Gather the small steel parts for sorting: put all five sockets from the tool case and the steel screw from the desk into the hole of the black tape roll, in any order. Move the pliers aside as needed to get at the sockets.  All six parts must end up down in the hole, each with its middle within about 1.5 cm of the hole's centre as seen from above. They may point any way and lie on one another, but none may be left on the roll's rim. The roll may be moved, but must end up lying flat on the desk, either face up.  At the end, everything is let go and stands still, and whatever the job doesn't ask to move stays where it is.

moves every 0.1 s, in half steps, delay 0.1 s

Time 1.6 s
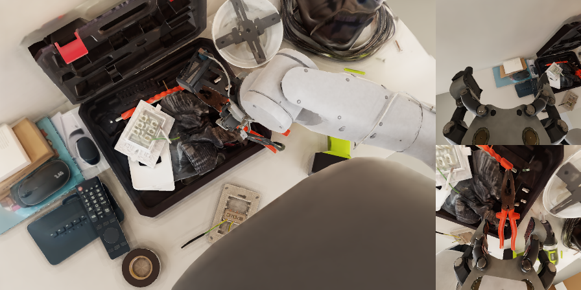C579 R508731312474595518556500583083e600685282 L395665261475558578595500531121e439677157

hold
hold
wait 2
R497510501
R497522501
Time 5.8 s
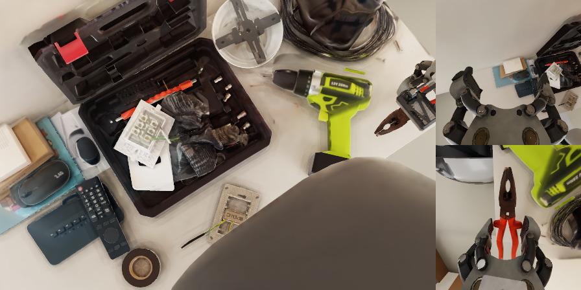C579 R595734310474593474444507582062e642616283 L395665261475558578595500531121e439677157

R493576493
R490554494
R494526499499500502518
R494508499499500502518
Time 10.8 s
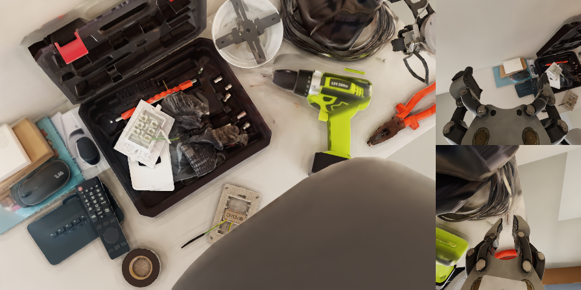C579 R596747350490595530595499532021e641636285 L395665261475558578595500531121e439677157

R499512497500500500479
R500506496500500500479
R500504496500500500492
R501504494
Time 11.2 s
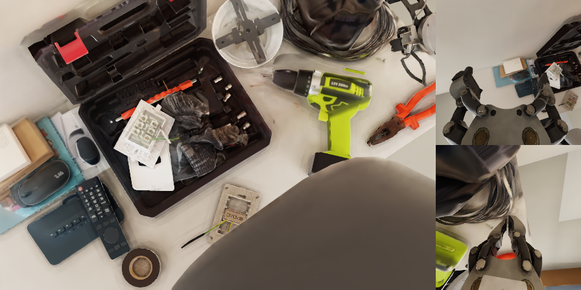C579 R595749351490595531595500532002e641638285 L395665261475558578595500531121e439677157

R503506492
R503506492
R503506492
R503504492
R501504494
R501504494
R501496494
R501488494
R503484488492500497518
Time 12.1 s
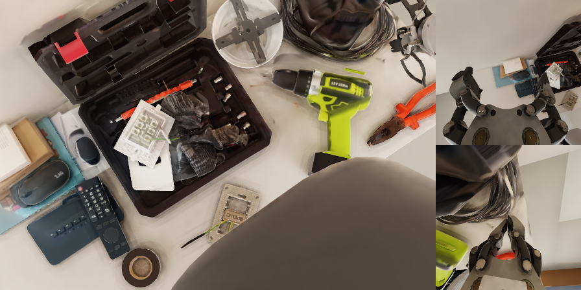C579 R595749350489595530595500532000e641638285 L395665261475558578595500531121e439677157

R504484486489500495518
R498486499497500498513
R496490510
R498492511
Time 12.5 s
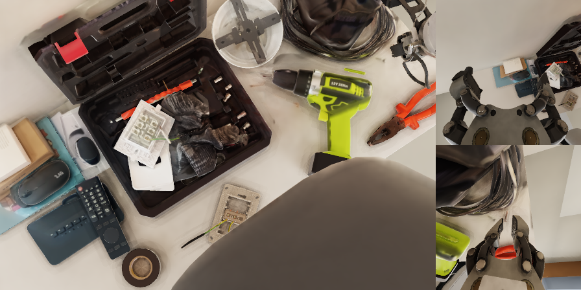C579 R595748346491597524595500533018e641636285 L395665261475558578595500531121e439677157

R499492509
R499494509
R499494509
R500494507
R501496506
hold
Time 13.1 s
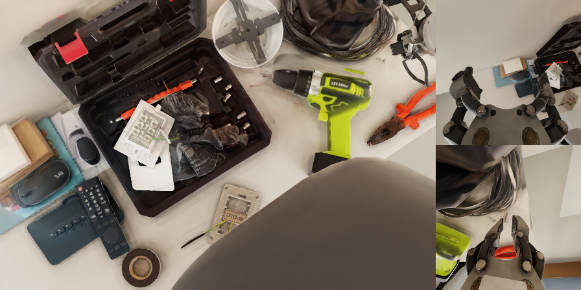C579 R595747347491596525595500533018e641636285 L395665261475558578595500531121e439677157

hold
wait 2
R496504491498520499500
R492506479496540500500
R484512480494524501500
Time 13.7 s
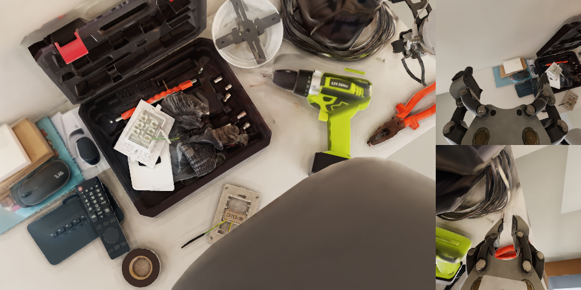C579 R596747347496597526598499521018e641637285 L395665261475558578595500531121e439677157

R489518491
R496516495
R498512496
R498508496500500500482
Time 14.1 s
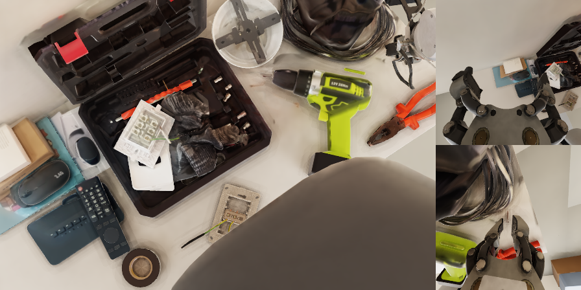C579 R595749346497597525599499515018e640639285 L395665261475558578595500531121e439677157

R499506494500498500482
R497504493499498502494
R498504492
R500504493
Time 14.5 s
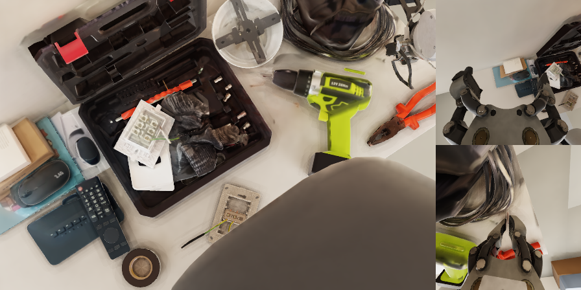C579 R594749346496597525599500515005e640640285 L395665261475558578595500531121e439677157

R501504494
R501504494
R500504496
R500504496
R500504496
R500478496
R500452496
R501410506
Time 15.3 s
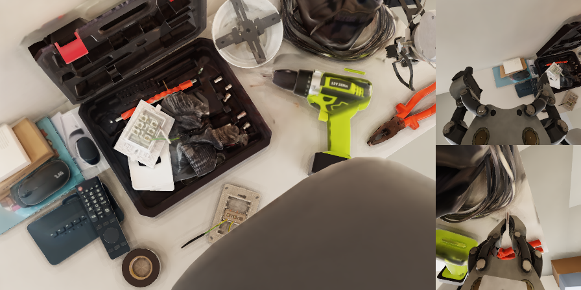C579 R594747344496597524599501516005e641636285 L395665261475558578595500531121e439677157

R503380511
R477378495504492498496
R455390474503486495496
R419438445501472498496
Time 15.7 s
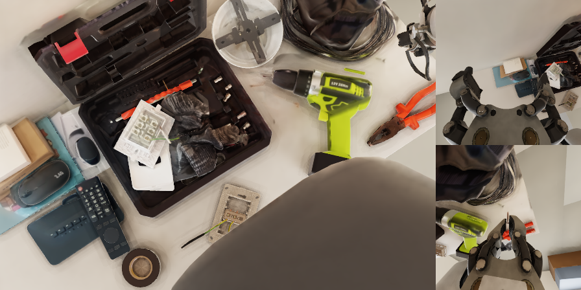C579 R592727341497597523598499519005e642623284 L395665261475558578595500531121e439677157

R401478431502460497496
R391502413498456496496
R386506410494458499496
R385506412494458499496
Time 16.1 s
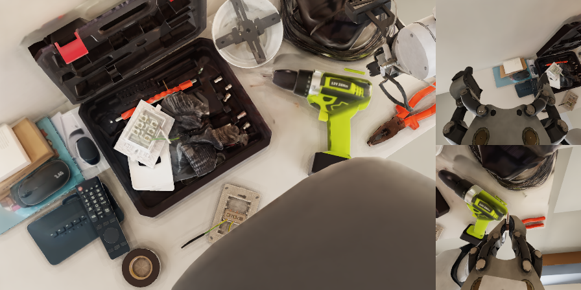C579 R574723326496598521589494545005e641628284 L395665261475558578595500531121e439677157

R381506411494458501496
R375502413496460502496
R378502412496458502496e426622520
R376500411496456502496
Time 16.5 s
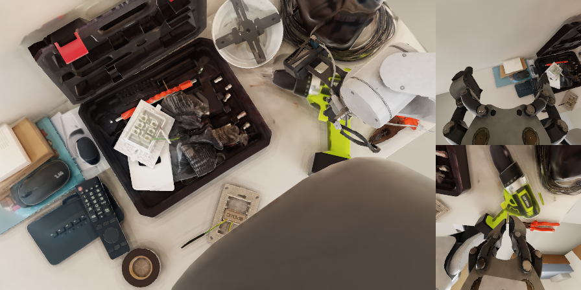C579 R553725308495598517571492570005e633651288 L395665261475558578595500531121e439677157

R381500411496458500496
R382498417496456500496
R387496427499456497496
R387498425502456497496e348480570
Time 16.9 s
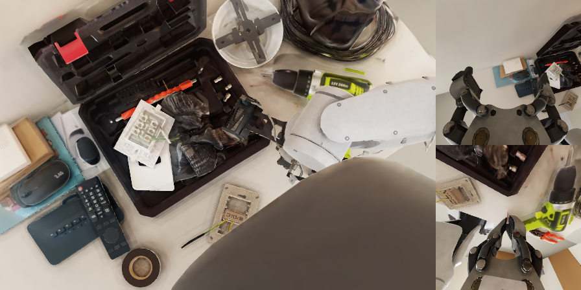C579 R534726291493599510550495586005e616661297 L395665261475558578595500531121e439677157

R387498425502456497496
R387498425501456498496
R388500418499456497496
R389502414498456496496e348490487
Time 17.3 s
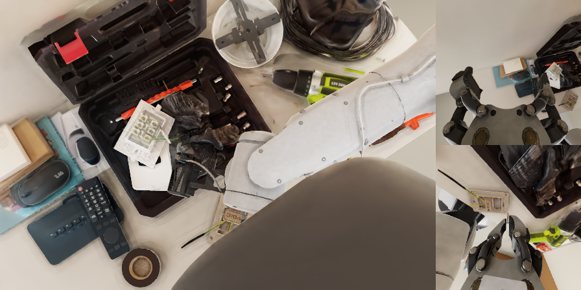C579 R510727272494600506518495598005e582660306 L395665261475558578595500531121e439677157

R389502414498456496496
R388500416499456497496
R390502412498458496496
R393504412498458496496e374480430
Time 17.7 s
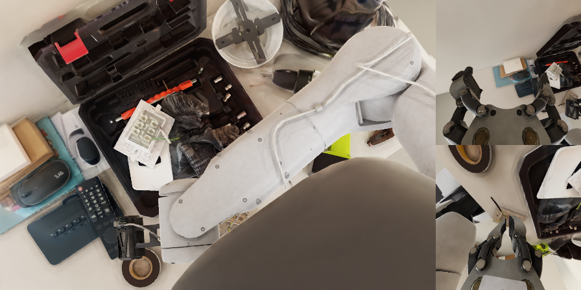C579 R489729255496600502485497599005e554659300 L395665261475558578595500531121e439677157

R393508412498460496496e380472420
R411536435501470498496
R435566450500482500496
R470568472498494499496
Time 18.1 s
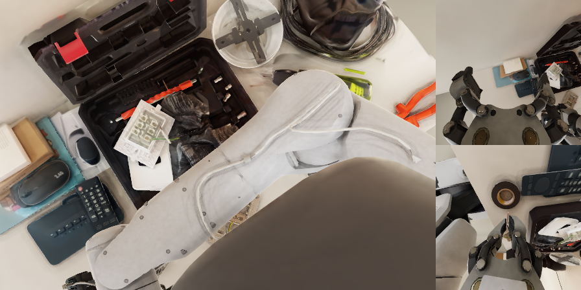C579 R470735240499600500461499592005e534657286 L395665261475558578595500531121e439677157

R490552486e483504475
R497526498e489492491
R496504507
R493496503
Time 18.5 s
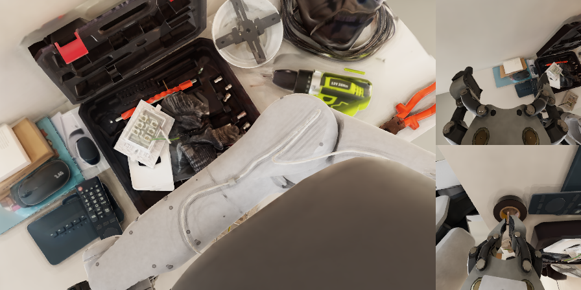C579 R468744237500600499459501591005e530659280 L395665261475558578595500531121e439677157

R493498503
R493498503
R496498502
hold
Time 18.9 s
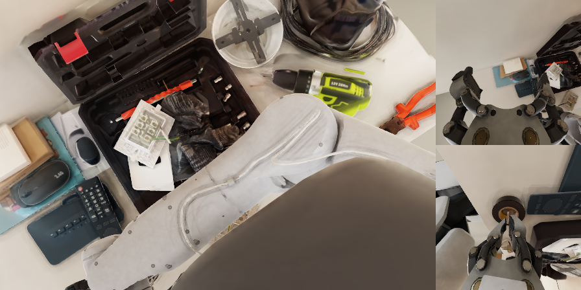C579 R468744237499600500460500591005e530659280 L395665261475558578595500531121e439677157

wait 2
R496500500
R493502500
R496502500500500500514
R499500497500500500511
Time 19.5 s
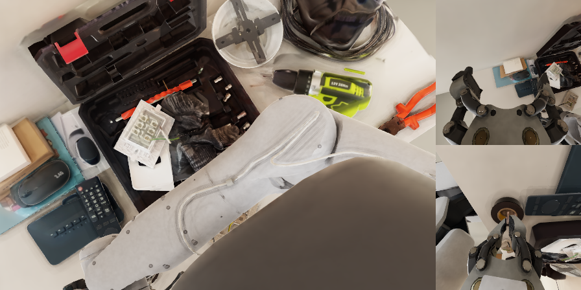C579 R467744237499600500460500592006e530658280 L395665261475558578595500531121e439677157

R501476498500500500507e492474509
R503454499e489460517
R507432535503496499500
R521424560503494499500
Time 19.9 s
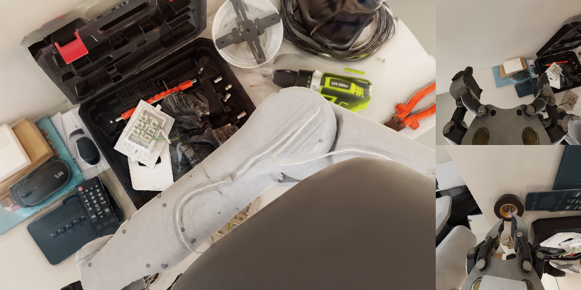C579 R467738237500600499459501591015e530654283 L395665261475558578595500531121e439677157

R532450600504494498500
R543480619503490495500e550450571
R548496631505492496500e556448568
R547498636507490497500
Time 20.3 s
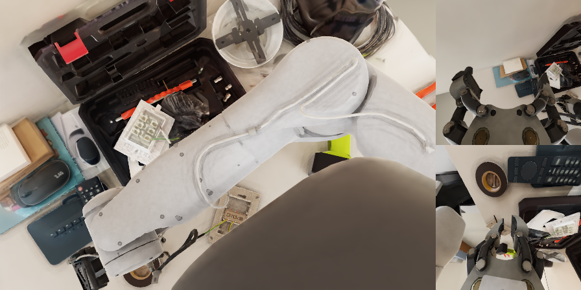C579 R474729255502600500453501588015e537645295 L395665261475558578595500531121e439677157

R550500631506490494500
R550500631506492494500
R550498628503492495500
R552498629503492495500e554462534
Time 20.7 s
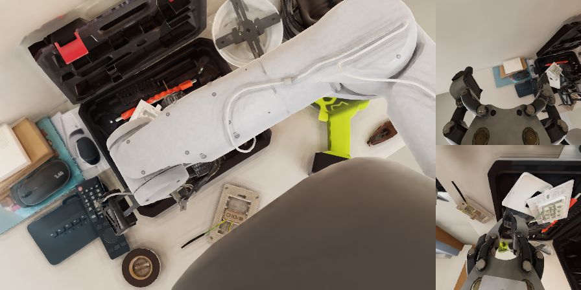C579 R484729281505600503445500583015e549638305 L395665261475558578595500531121e439677157

R550500631505494496500e550462526
R551498633506492494500
R552498629506492494500
R552498629505494496500
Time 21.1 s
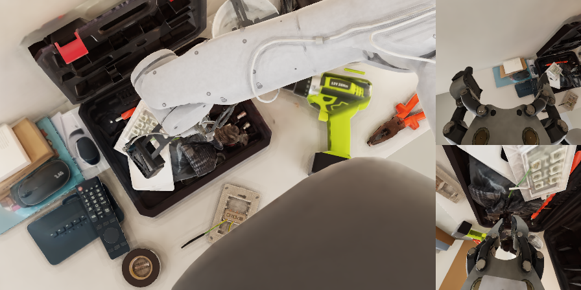C579 R492729303507600505439500579015e558633310 L395665261475558578595500531121e439677157

R546520611503494495500
R540542594503498495500
R527552547
R515550517
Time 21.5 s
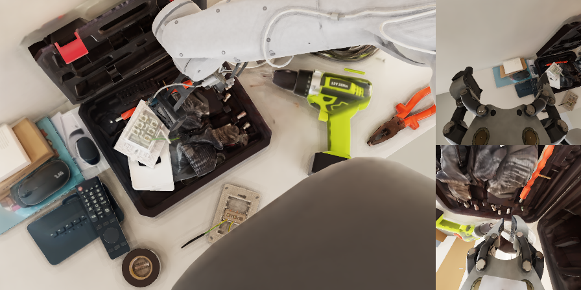C579 R500733326509599509434499575015e563634312 L395665261475558578595500531121e439677157

R507530500
R505512496
R503504499
hold
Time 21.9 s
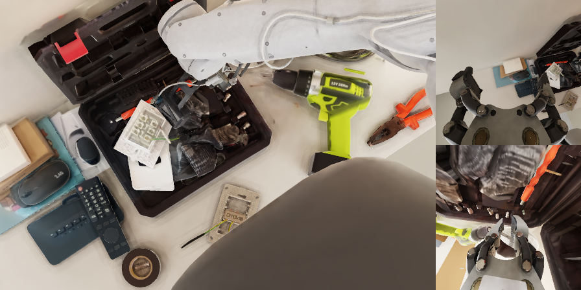C579 R501738327510599509435500576015e563637311 L395665261475558578595500531121e439677157

R503504499
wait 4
R499508497
R499516494
R500522496
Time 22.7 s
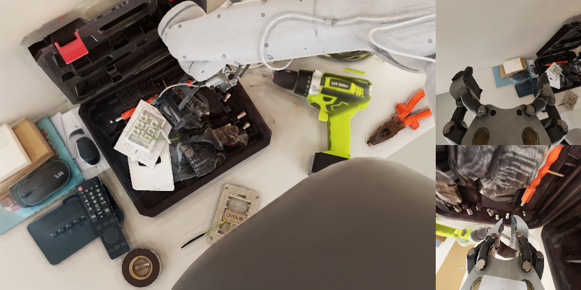C579 R502739327510599509435500576015e563637311 L395665261475558578595500531121e439677157

R500522500
R500514500502500501485
R500506500500500500485
R501478494
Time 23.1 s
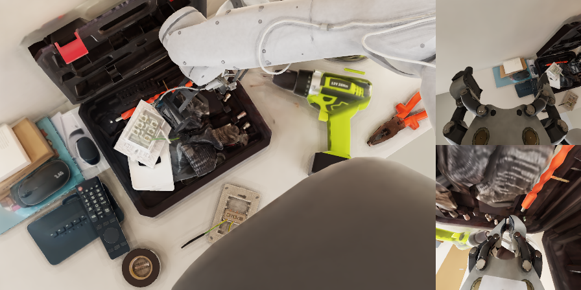C579 R501742327510599509434499576005e562638311 L395665261475558578595500531121e439677157

R501452494
R483430471501498503500
R469422443
R456452404497496505497
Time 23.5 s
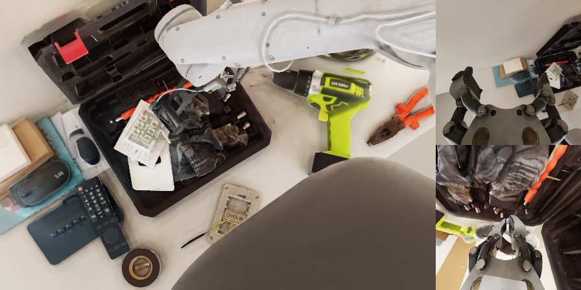C579 R500733322511599508435501576004e562634311 L395665261475558578595500531121e439677157

R449482386496494507497
R447498373495492504497
R447500370495494504497
R447500370495494504497
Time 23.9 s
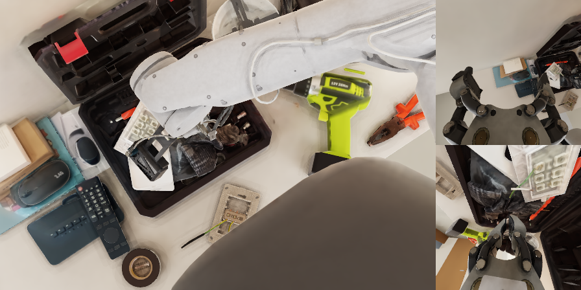C579 R490729300507600506433500574004e556633309 L395665261475558578595500531121e439677157

R450500369495492504497
R448500368495492504497
R448500368495494504497
R447500370495494504497
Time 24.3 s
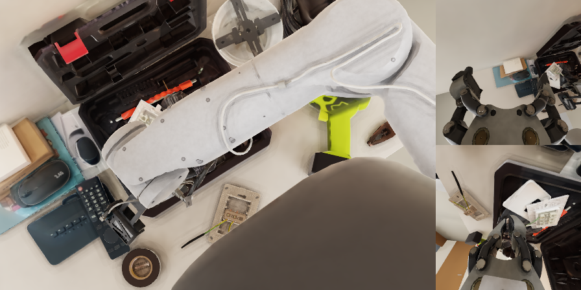C579 R480729274504600504430500572004e543636302 L395665261475558578595500531121e439677157

R448500371495494504497
R450502369495494504497
R450506369495494504497
R461540396498496503497
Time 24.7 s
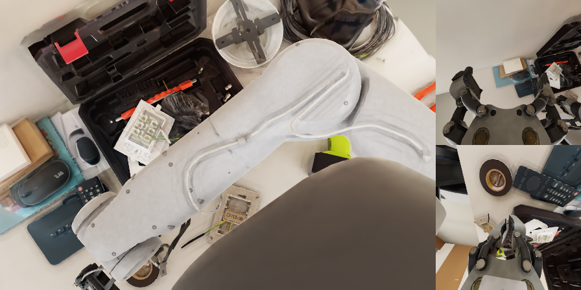C579 R469730249501600501428500569004e531641290 L395665261475558578595500531121e439677157

R472570424
R491570461
R499554483
R501528498
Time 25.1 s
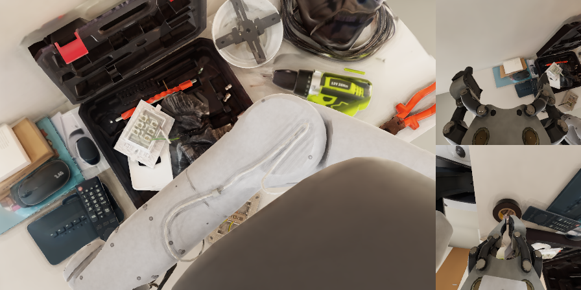C579 R464742236499600500427499568004e524648278 L395665261475558578595500531121e439677157

R501508498e504514500
Re505510503
hold
hold
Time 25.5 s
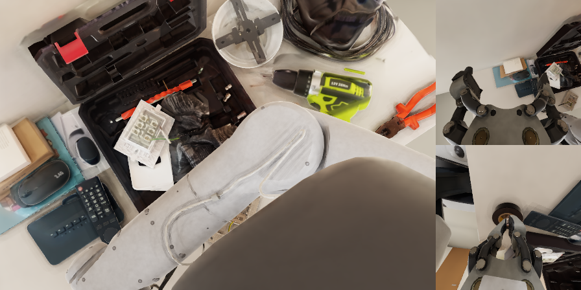C579 R464744235499600500427499568004e524651277 L395665261475558578595500531121e439677157

hold
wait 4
R500500500497500501514
R500500500497500501511
R502476501500500500507
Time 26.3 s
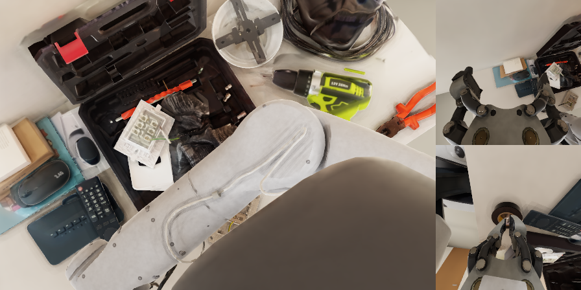C579 R465744236499600500427500569010e525651278 L395665261475558578595500531121e439677157

R501454498
R508434524
R522424552500498500500
R536448589502498501500
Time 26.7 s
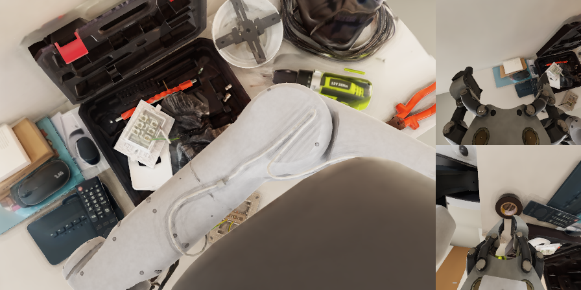C579 R467734238500600499427501568014e527646283 L395665261475558578595500531121e439677157

R547478610502496501500
R556494618503498499500
R558498619504498498500
R559498617
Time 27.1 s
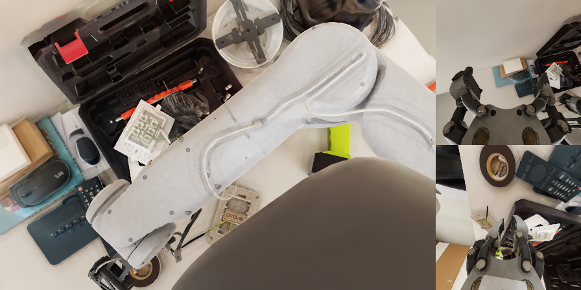C579 R476729258500600501424500565014e538640297 L395665261475558578595500531121e439677157

R558498619504498498500e571464552
R559498617e573464546
R558498619504498498500
R561498618503498499500
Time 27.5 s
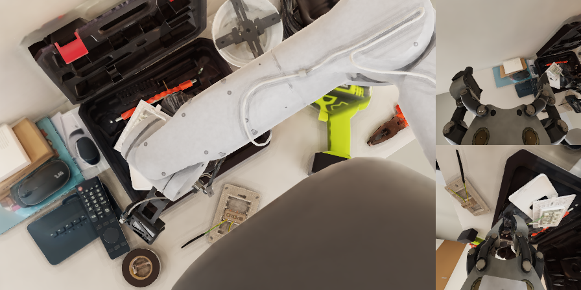C579 R488729281502600502422500563014e552634307 L395665261475558578595500531121e439677157

R560498615503498499500
R560498615
R560498615502500497500
R552520598e555516511
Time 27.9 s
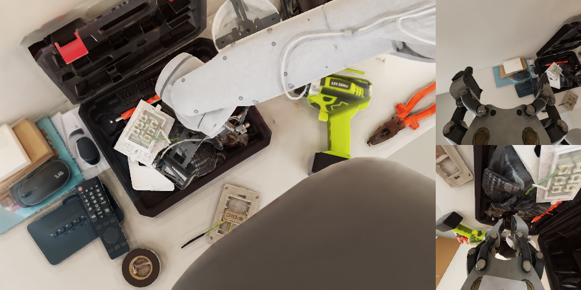C579 R498729301502600504420500560014e565631312 L395665261475558578595500531121e439677157

R540542579503500499500e540532504
R525550535
R514546511
R506528499
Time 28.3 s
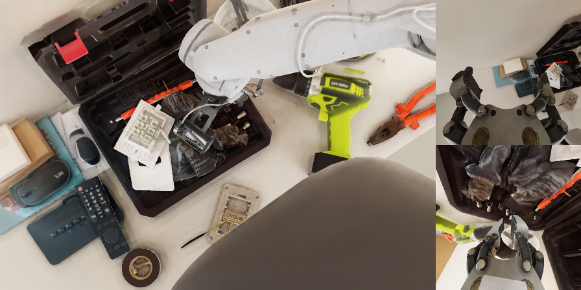C579 R506735318503600506420499560014e573635314 L395665261475558578595500531121e439677157

R503510495
hold
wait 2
R499510497
R501518498
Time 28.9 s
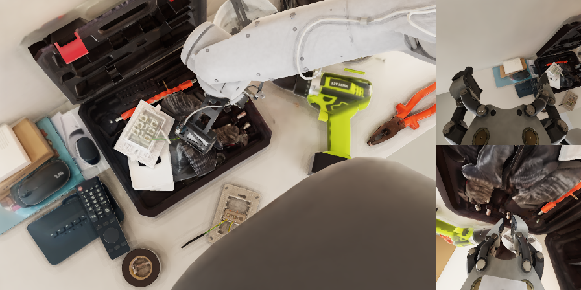C579 R506738318504600506420500560014e573637313 L395665261475558578595500531121e439677157

R503524499
R503524499
R501516498498500499486
R501506498498500499486
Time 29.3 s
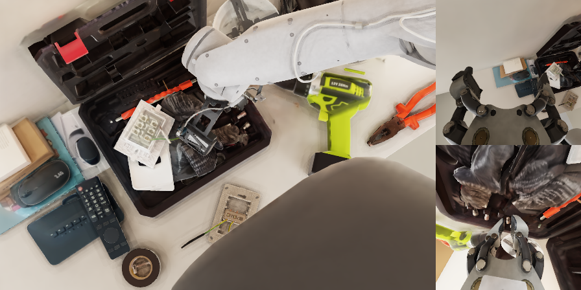C579 R506742318503600505420499560010e572638313 L395665261475558578595500531121e439677157

R501478498500500500495
R501454498500500500495e506464506
R484434476501500503495e500454504
R472424454
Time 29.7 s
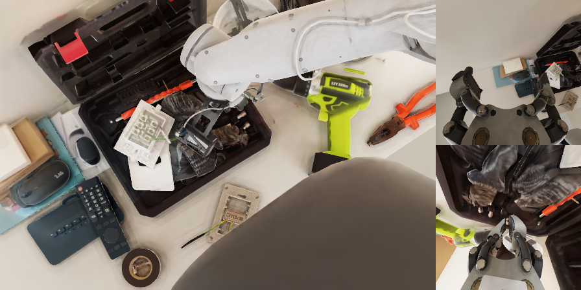C579 R506737315504600504420500560006e571636313 L395665261475558578595500531121e439677157

R455452418
R440480399498496503495
R439498382496496502495
R442502381e432528476
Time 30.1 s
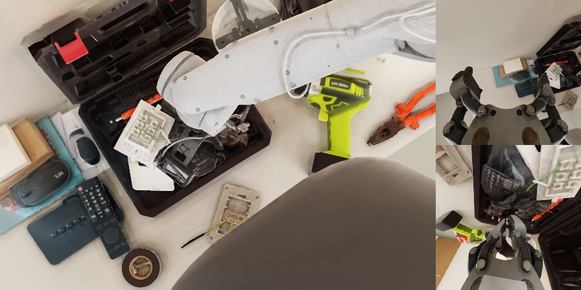C579 R497729299502600504421499561006e564632312 L395665261475558578595500531121e439677157

R441502379496494502495e429530470
R441504376494494501495
R440502380496496502495
R439502379
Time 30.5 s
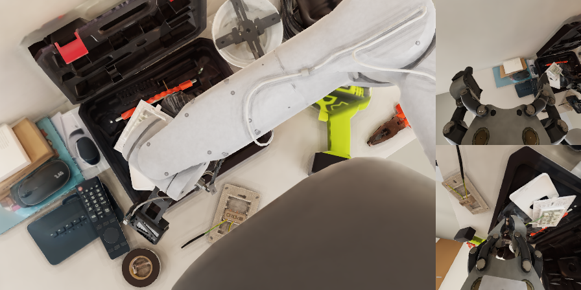C579 R485729276501600503420499560006e550636306 L395665261475558578595500531121e439677157

R440502380497498501495
R440502380496498502495
R440506380
R444512382496496502495e429516418
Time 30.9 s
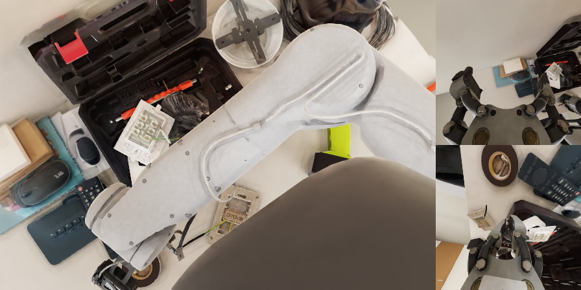C579 R473730253500600501420499560006e535641294 L395665261475558578595500531121e439677157

R457544407e446528424
R471572437
R491570469
R500552486
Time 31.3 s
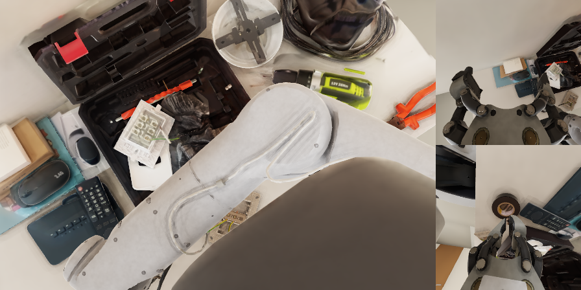C579 R465738238498600500419499559006e525646281 L395665261475558578595500531121e439677157

R501528498
R501510498e505518496
Re506514499
hold
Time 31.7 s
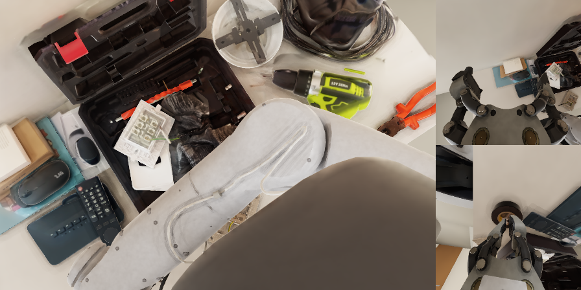C579 R465744235499600500419499558006e525651278 L395665261475558578595500531121e439677157

hold
hold
hold
hold
hold
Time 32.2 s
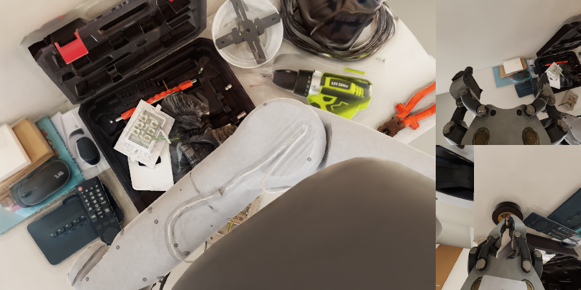C579 R465744235499600500419499559006e525651278 L395665261475558578595500531121e439677157

hold
R500500500500500500514
R500498500500500500510
R502476501500500500507
R501452503
R510432530501500498500
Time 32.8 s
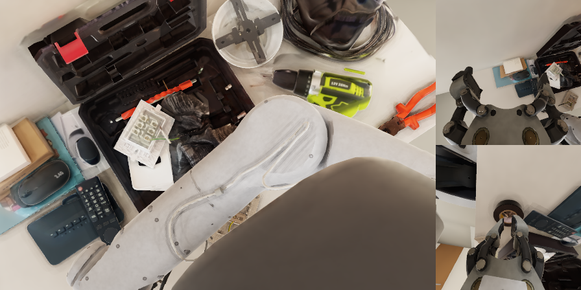C579 R466741235500600500419500559015e526650280 L395665261475558578595500531121e439677157

R523422557
R536450593507500497500
R547480614509500496500
R556494622510502495500
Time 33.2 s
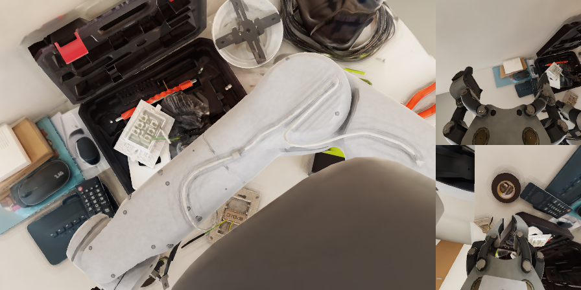C579 R471730248502600502418500558015e531642290 L395665261475558578595500531121e439677157

R557496623511502493500
R557498623511500493500e549450550
R557498623510500495500e550446545
R557496628511500493500
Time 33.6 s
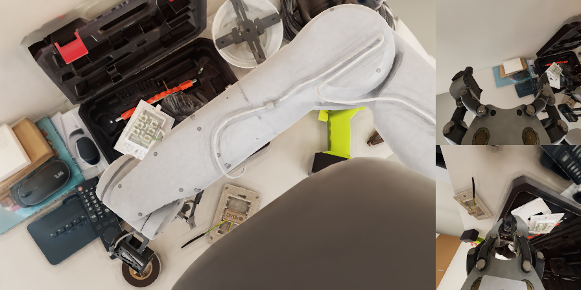C579 R483730272506599508418500558015e542636301 L395665261475558578595500531121e439677157

R557496623511502493500
R557496620510502495500
R558496619509500494500
R560498620509502494500
